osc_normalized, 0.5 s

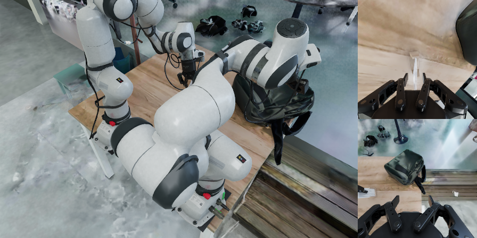R 350 -334 395, 48 -3 -88, -1 -100 3, 89. L 387 122 98, -17 -31 -94, 34 -91 24, 49. Camera -417 -476 1004, 50 43 -76, 65 -76 -1

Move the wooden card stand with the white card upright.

[0.000, 0.000, 0.000, 0.000, 0.000, 0.000, -0.99, 0.033, 0.130, 0.463, -0.007, 0.000, 0.000, -0.35]
